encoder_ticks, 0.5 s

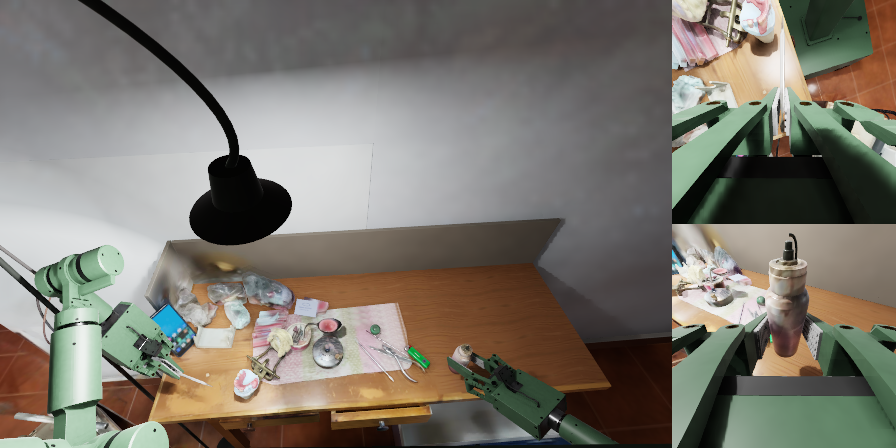R joints 74 -64 57 88 -37 1 -130, 435 -294 121, 72 48 -49, 55 -83 0, 36. L joints -105 -107 76 -101 6 120 118, 407 387 130, -9 -27 -96, -95 30 0, 5. Torso joints 368. Base. Camera 111 -1 903, 71 0 -70, -1 -100 -1
2886,1319,2697,3045,1629,2056,567,36,848,829,2912,900,2112,3413,3395,5,368,0,0,2048

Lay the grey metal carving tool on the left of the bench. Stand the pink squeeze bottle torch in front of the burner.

2886,1319,2697,3045,1629,2056,567,29,847,831,2892,907,2112,3407,3411,0,368,0,0,2048
